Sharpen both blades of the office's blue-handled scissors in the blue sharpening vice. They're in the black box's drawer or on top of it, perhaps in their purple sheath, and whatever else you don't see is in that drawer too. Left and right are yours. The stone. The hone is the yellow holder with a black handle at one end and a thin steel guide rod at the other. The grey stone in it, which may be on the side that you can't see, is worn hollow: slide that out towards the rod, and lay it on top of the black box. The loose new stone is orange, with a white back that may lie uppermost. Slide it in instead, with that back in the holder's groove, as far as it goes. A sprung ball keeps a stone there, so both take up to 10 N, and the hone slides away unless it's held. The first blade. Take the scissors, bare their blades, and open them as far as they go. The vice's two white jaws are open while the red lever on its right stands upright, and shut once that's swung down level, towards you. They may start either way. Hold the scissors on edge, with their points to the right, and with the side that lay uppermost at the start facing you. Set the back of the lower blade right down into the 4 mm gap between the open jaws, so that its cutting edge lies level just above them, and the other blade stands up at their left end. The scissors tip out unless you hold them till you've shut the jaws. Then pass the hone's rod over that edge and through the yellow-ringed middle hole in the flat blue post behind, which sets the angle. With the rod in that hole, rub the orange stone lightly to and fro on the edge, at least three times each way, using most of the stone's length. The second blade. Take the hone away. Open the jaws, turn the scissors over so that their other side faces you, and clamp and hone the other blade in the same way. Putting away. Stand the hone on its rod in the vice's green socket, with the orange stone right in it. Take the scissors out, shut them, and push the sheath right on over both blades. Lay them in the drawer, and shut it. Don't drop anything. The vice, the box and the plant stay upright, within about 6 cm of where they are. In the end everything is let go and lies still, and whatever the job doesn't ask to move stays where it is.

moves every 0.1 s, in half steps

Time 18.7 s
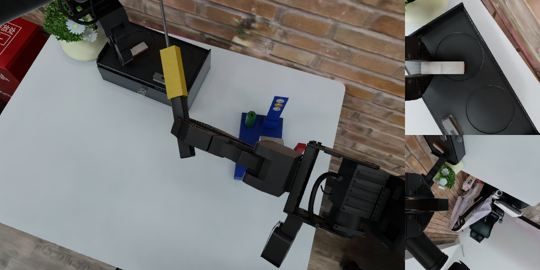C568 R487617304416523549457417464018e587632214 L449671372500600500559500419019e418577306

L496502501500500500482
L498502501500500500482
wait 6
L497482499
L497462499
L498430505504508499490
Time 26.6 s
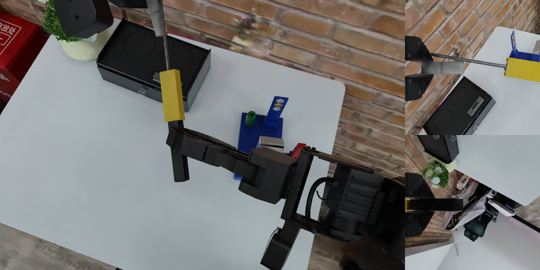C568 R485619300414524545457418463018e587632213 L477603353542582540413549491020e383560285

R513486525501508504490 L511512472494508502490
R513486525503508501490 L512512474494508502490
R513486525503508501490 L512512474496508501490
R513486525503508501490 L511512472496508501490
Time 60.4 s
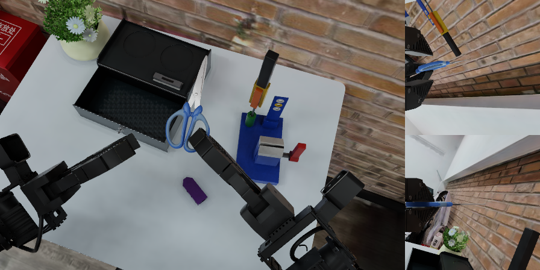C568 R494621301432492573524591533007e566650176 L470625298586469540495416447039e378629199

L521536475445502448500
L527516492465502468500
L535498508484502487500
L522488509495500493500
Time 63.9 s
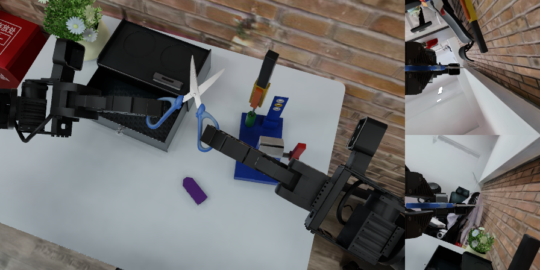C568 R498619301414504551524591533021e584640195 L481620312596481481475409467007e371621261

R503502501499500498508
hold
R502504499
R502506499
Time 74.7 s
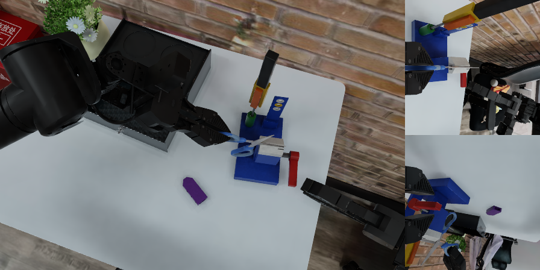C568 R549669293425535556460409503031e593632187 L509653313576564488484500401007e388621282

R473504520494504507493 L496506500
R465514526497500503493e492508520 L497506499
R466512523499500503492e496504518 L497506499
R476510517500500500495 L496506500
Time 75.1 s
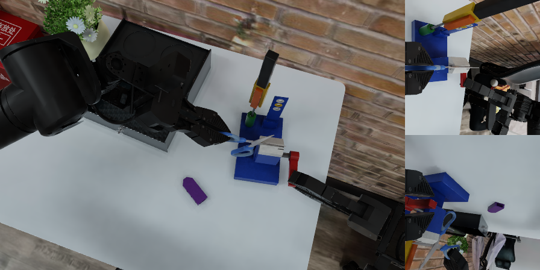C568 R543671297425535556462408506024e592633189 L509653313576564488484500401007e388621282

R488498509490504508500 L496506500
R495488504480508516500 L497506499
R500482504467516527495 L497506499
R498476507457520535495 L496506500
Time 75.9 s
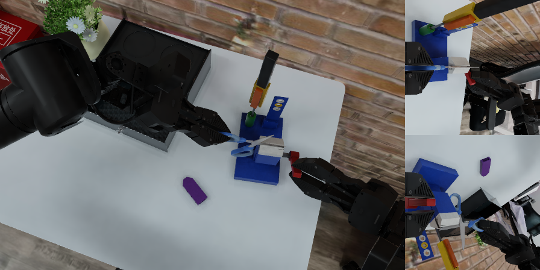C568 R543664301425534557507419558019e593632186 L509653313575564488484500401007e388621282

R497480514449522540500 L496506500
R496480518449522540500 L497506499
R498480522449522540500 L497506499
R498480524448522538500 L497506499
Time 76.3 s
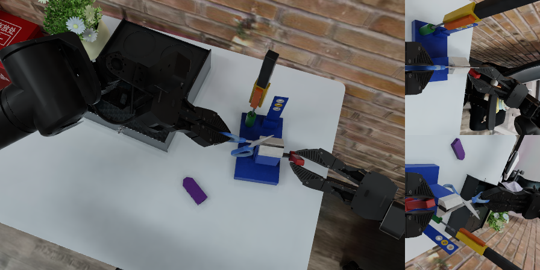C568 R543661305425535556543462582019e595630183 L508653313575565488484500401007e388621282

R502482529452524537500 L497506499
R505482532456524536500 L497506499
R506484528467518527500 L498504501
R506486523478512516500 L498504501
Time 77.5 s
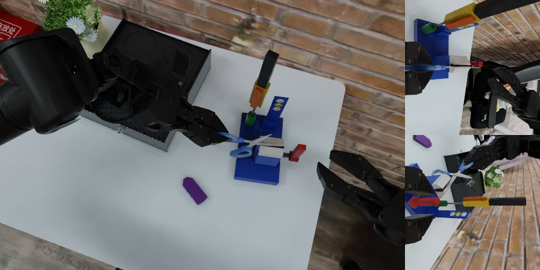C568 R555651300441532574578500562031e601616165 L507652312574566487484498401007e387620282

R509492460503528501500 L506486504
R505496466501522502500 L505486502
R504498482500512500500 L505486502
R500498494 L505486502
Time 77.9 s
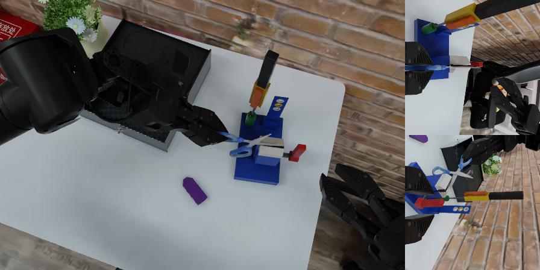C568 R555650294451531581585500552031e599612156 L507652312574566487485498401007e387620282

R504498500 L505484502
R503498503 L505484502
R503496503 L505486502
R503496503 L505486502
R503498501 L505484502
R503498501 L505484502
R505498502 L505486502
R505496502 L505486502
R505496502 L505484502
R503498503 L505484502
R503498501 L505486502
L505486502
R503498503 L505484502
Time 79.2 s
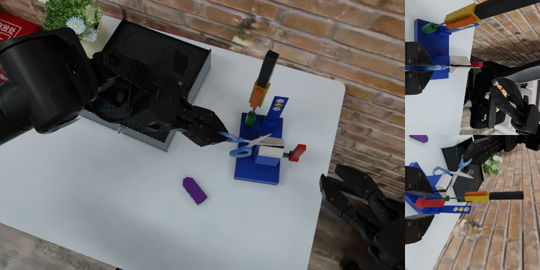C568 R555650294451531581585500552031e599612156 L507652312574566487485498401007e387620282

R503496503 L505486502
R503496503 L505486502
R503498501 L505484502
R503498501 L505486502
R497504516500488500500 L506492504503500501494
R491510529499474498500 L506496504505500507494
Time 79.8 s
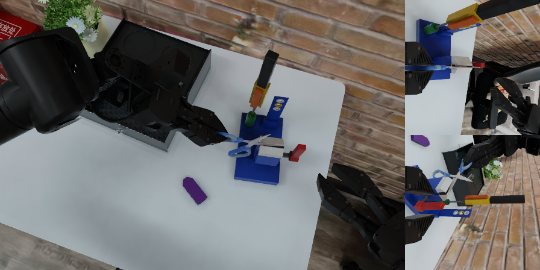C568 R554652295445532577581501558031e600614160 L507653313573568487485498401007e388620283

R492514543499466496500 L508496504
R489516551499462496500 L509494501
R479516563501466497495 L506498500
R467516567501472497495 L504502500
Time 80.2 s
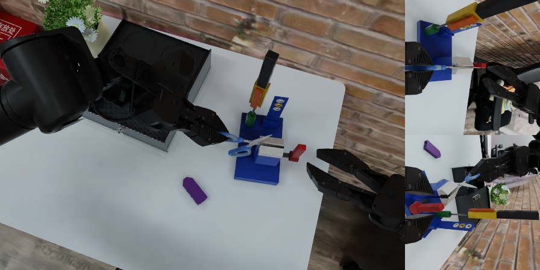C568 R550657302429535561565500576031e600622175 L507653313572569488485499401007e389620283

R462512554502484499492 L504506500
R467506542503496501494 L504508499
R479506512512496493494 L502504499
R492502495522492485500
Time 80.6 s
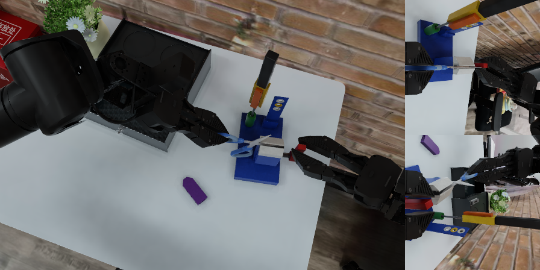C568 R544659310425534556557492582022e597628185 L508654313572568488485499401007e389620283

R497508480536484472495 L503496501
R498512471548478463500 L503496501
R494516466550474462500 L503496501
R493522469551474460500 L504496500
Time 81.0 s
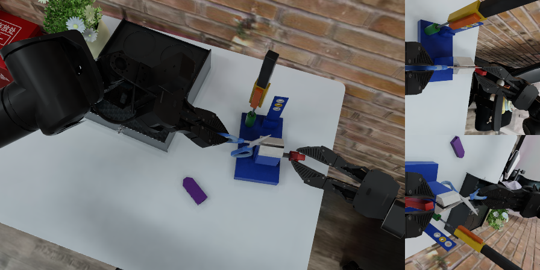C568 R543659305425535557540455580020e596629182 L508655313572568488485499401007e389621283

R493524475552474462500 L504496500
R494526477552474462500 L503496501
R498524484554476461500 L502496499
R501522487554476461500 L502496499
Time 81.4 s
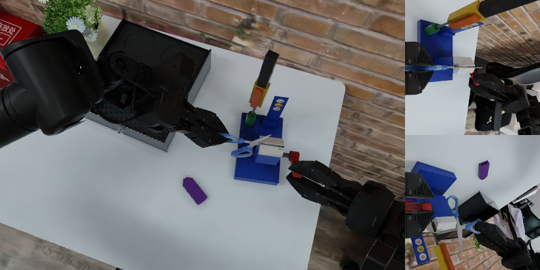C568 R542666299425535556501416554019e593632186 L508655313572568488485499401007e389621283

R504520492554476461500 L503496501
R502520495554476461500 L503496501
R502522499551478464500 L502496499
R503520501548480468500 L502496499
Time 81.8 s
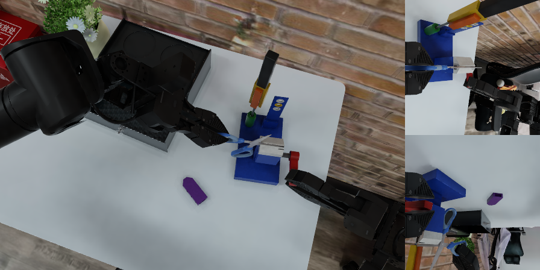C568 R542671297425535556468407516019e591635190 L508655313572568488485499401007e389621283

R503514501535484474500 L502496499
R502508499525488482500 L502496499
R515498488512494491506 L502496499
R532492476501500497506 L502496499
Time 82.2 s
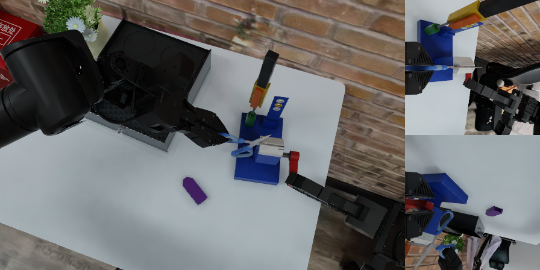C568 R543672296424534556458409499021e591634189 L508655313572568488485499401007e389621283

R543486471498502501512e533468473 L502496499
R541484472498502501509e533464475 L502496499
R524494483497500499506 L502496499
R504500494 L502496499
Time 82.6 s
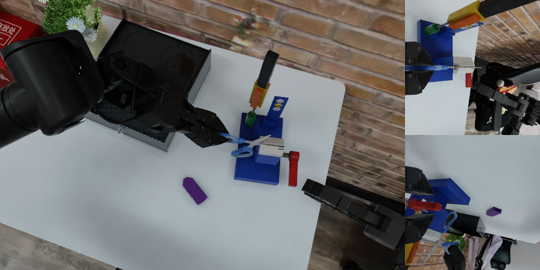C568 R550669292425535556458409500031e595630186 L508655313572568488485499401007e389621283

hold
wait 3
R495482508490504508500
R492464518478508515500
R490448529469512520500
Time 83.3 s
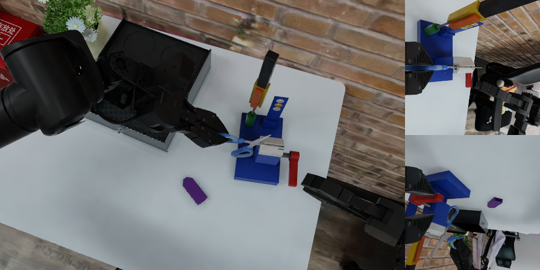C568 R548664294424535555466407513031e596629188 L508655313572568488485499401007e389621283

R489442534464514524500
R487434539457516529500e528464517
R484430542451518529500
R478424544444518533506
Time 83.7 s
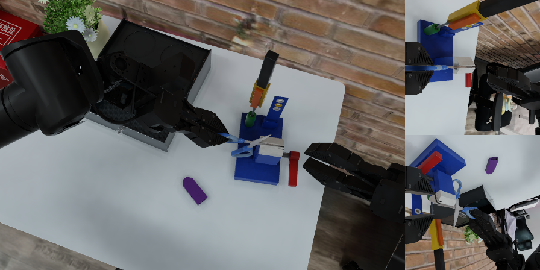C568 R545648304424536553491412548032e600623192 L508655313572568488485499401007e389621283

R471416549439520537506
R470420552439522537506
R469420550441522537500
R473432548440522535500
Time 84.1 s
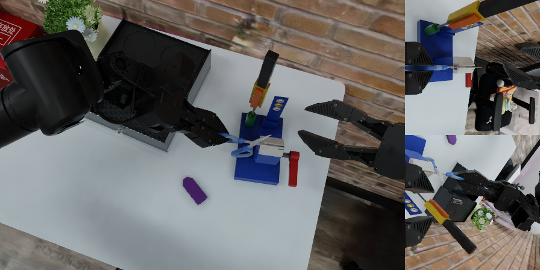C568 R541633315422538549525447581038e602619197 L508655313572568488485499401007e389621283

R472432551440522535500
R465438556442522532500
R460440559443522531500
R446468556465516521500
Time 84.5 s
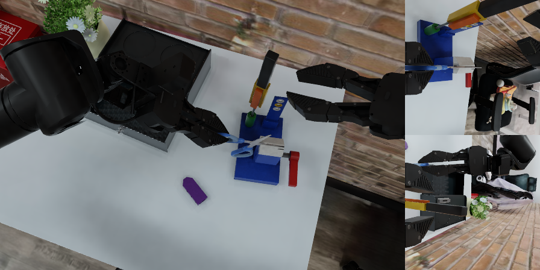C568 R535624325420540545546491588038e601616210 L508655313572568488485499401007e389621283

R436496553484508510500
R441518537491502505500
R454518525
R480512514500500500462
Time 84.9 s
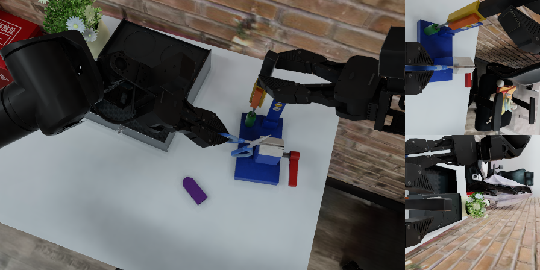C568 R523626333420540545549499587033e594618221 L508654313572568488485499401007e389621283

R493504505500500500462
R501498504502500499472
R501498502502500499483
R500498500500500500483
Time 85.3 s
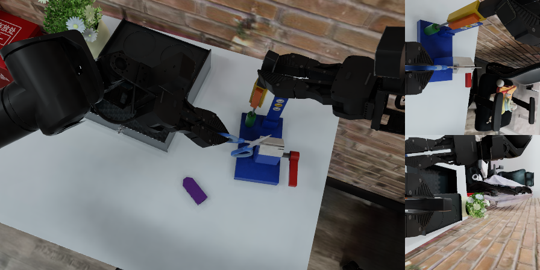C568 R523626333420540545549499587018e594618221 L508654313572568488485499401007e389621283

R500498500500500500483
R501480502e496500506
R501460502e496494512
R500426500
R500404500
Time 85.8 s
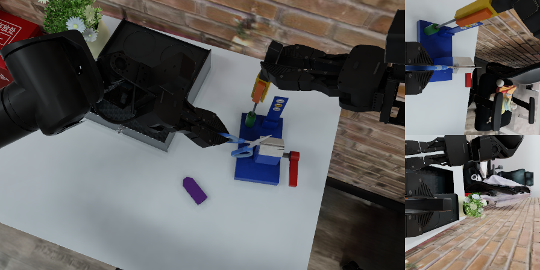C568 R523617333420540545549500587018e594616223 L508654313572568488485499401007e389621283

R504420458518486496490
R510448417532470488490
R523484394539466484490
R522494385543466484490
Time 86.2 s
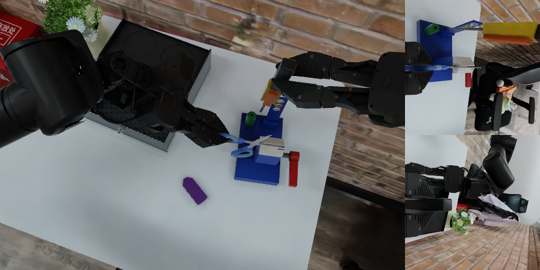C568 R524607319415537537531478593018e600613215 L508654313572568488485499401007e389621283

R518516382546474485490
R513530384550480486490
R505550392550490486490
R503560403552498490490
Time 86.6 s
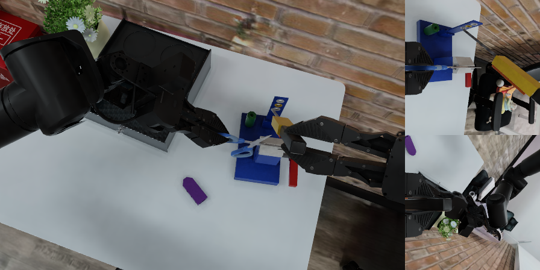C568 R526612294414532540512437577018e605614187 L508654313572568488485499401007e389621283

R498568407548498493490e493496381
R498572413546500492490e482502400
R497566435538502494490
R500562453533500496490
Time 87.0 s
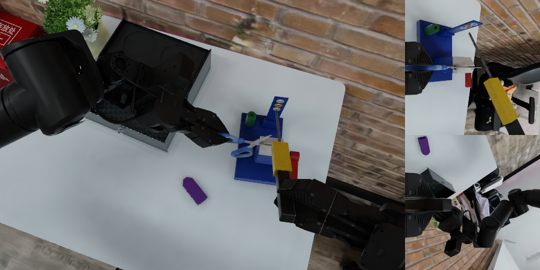C568 R525625278415522548506414551018e602616169 L508654313572568488485499401007e389621283

R500560472531500497490
R502560482529502498490
R503548490525502499490
R502538495522502501490
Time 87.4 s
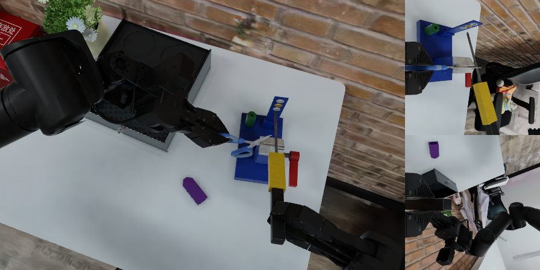C568 R525638274415514551504405532018e594626166 L508654313572568488485499401007e389621283

R502516499511502502490
R503500503
R503494503
R503496501
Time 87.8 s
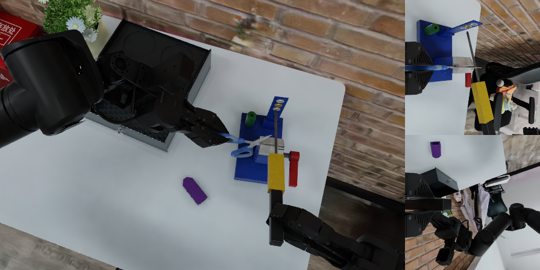C568 R525639274415512552504405530018e592629165 L508654313572568488485499401007e389621283

R503496501
R503496501
R503494501
R503494501
R503496501
R501496502
R501496502
R503496501
R503496501
R505496509501500497490
R510498516
R509500518
R504502518
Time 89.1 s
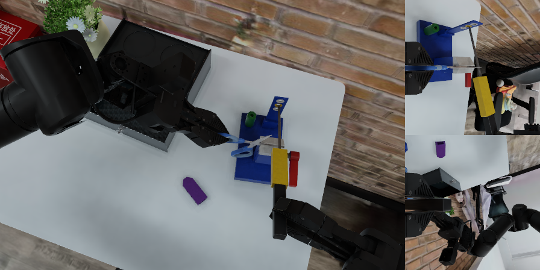C568 R527640277416513552503405530018e593629168 L508654313572568488485499401007e389621283

R502500516
R502500516
R502498510
R500498504
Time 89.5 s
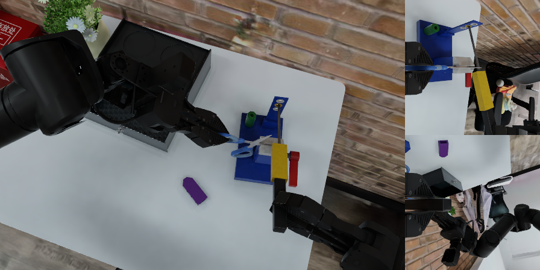C568 R527640279416514552503405530018e593630171 L508654313572568488485499401007e389621283

hold
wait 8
R502500510501500497490
R503504520
R504508522
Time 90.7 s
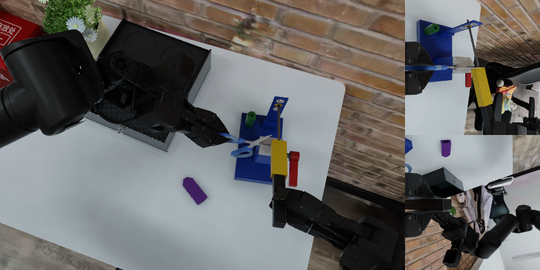C568 R527641281416514552502404529018e592631173 L508654313572568488485499401007e389621283

R503510520502500499490
R502516510506500500490
R500520500506500500490
R504516516
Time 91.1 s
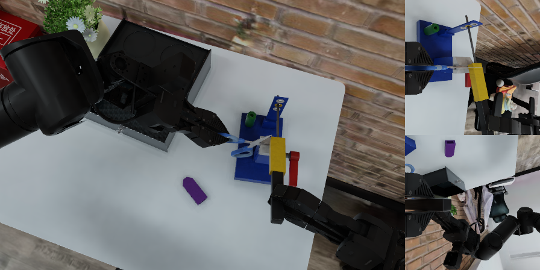C568 R527644283416512552502403526018e590634177 L508654313572568488485499401007e389621283

R508512533
R508516550
R509518559
R507516555
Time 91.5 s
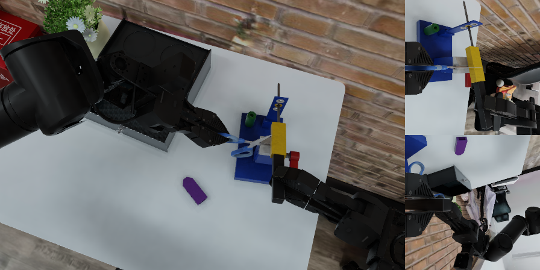C568 R529647293416512552503403526018e589636186 L508654313572568488485499401007e389621283

R507514547
R503510525
R501504508
R498500484
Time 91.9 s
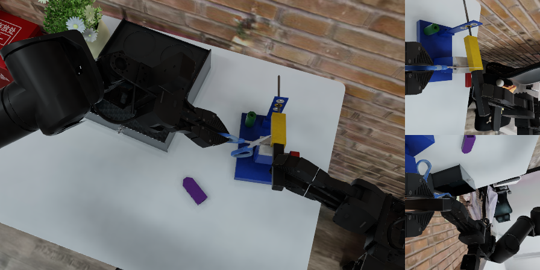C568 R529648298416512552502403526018e588637191 L508654313572568488485499401007e389621283

R496496467
R496490448
R492488439
R494490444
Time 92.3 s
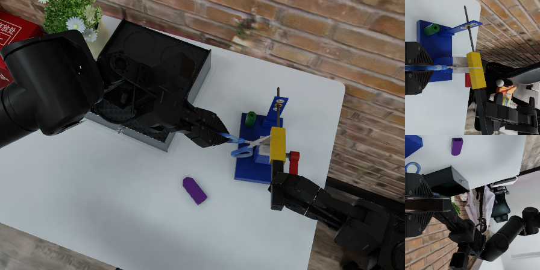C568 R528645287416512552502403526018e590635181 L508654313572568488485499401007e389621283

R495492453
R499498475
R501502491
R504508516
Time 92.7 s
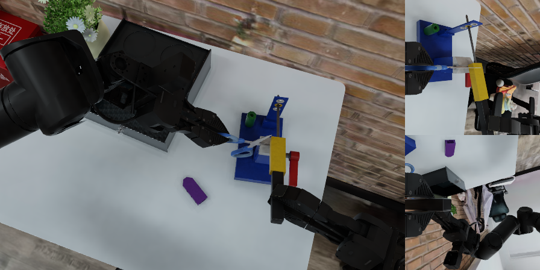C568 R527644283416512552502403526018e590634177 L508654313572568488485499401007e389621283

R508512533
R508516550
R509518559
R507516555
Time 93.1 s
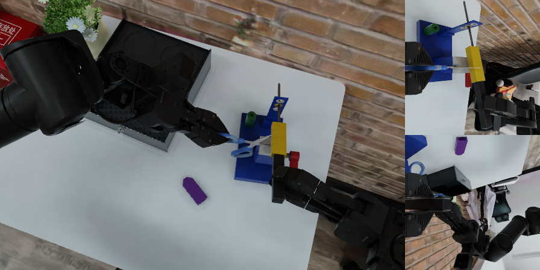C568 R529647293416512552503403526018e589636186 L508654313572568488485499401007e389621283

R507514547
R503510525
R501504508
R498500484
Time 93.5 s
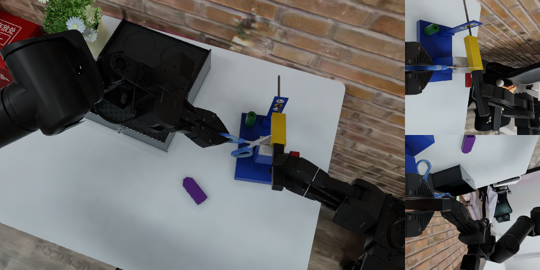C568 R529648297416512552502403526018e589636190 L508654313572568488485499401007e389621283

R496494467
R496490448
R494488438
R494490444
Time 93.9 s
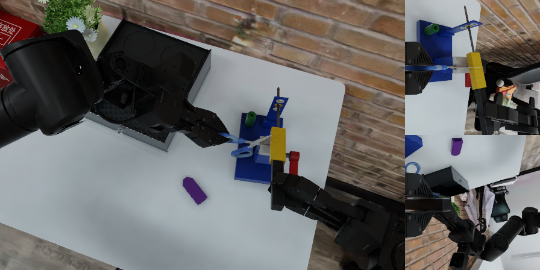C568 R528645287416512552502403526018e590635181 L508654313572568488485499401007e389621283

R496492455
R499498475e510484471
R501502491e508488488
R504508516
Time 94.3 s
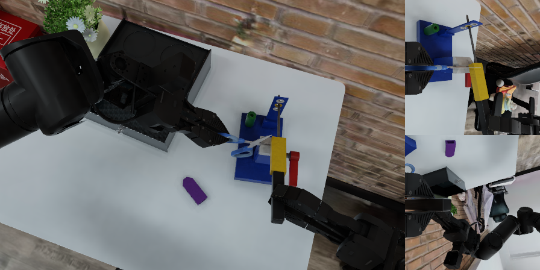C568 R527644283416512552502403526018e591633177 L508654313572568488485499401007e389621283

R505512532
R508516550
R509520560
R507518555
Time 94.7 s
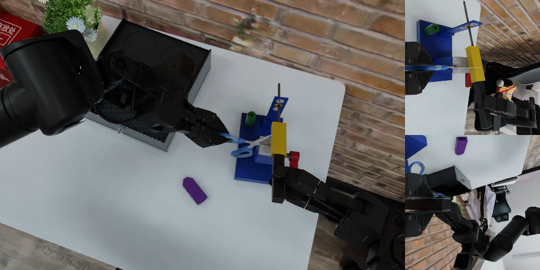C568 R529647293416512552503403526018e590635186 L508654313572568488485499401007e389621283

R507514547
R503508525
R501504508
R498500484
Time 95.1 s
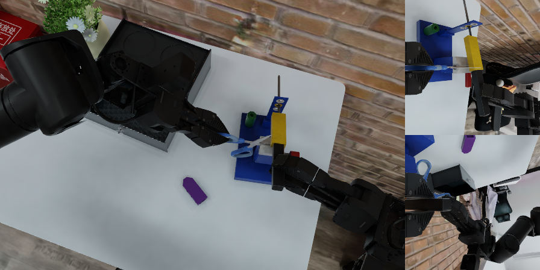C568 R529648297416512552502403526018e590635190 L508654313572568488485499401007e389621283

R496496467
R496490448
R494488438
R494490444
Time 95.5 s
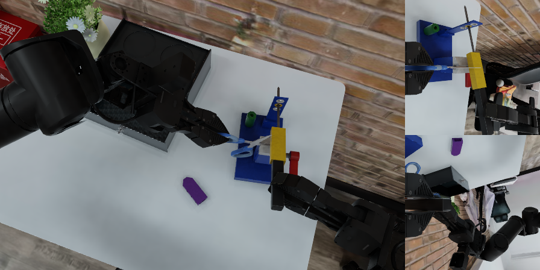C568 R528645287416512552502403526018e591634181 L508654313572568488485499401007e389621283

R496492455
R499498475
R501502491
R504508516
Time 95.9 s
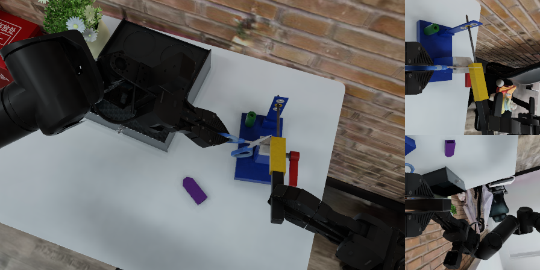C568 R527644283416512552502403526018e591633177 L508654313572568488485499401007e389621283

R508512533
R508516550
R509520560
R507516555
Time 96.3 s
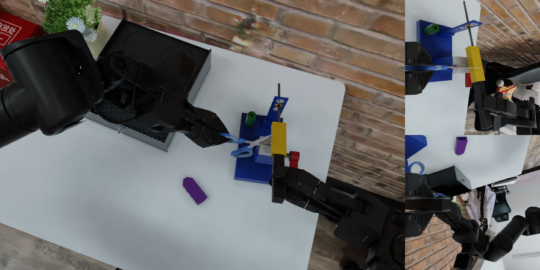C568 R529647293416512552503403526018e590635186 L508654313572568488485499401007e389621283

R507514547
R505510524
R501504508
hold
